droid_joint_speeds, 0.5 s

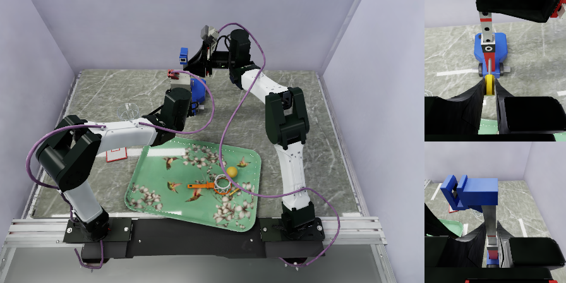R joints 18 131 108 23 -67 -1, 498 35 248, 6 100 0, 100 -6 1, 16. L joints -45 99 60 20 -37 -13, 414 43 173, 96 -9 -28, -9 -100 1, 15. Camera -197 -38 878, 53 -2 -85, -1 -100 1

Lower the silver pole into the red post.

[0.00, 0.04, -0.09, 0.13, 0.00, 0.00, 0.85, 0.00, 0.00, 0.00, 0.00, 0.00, 0.00, 1.00]
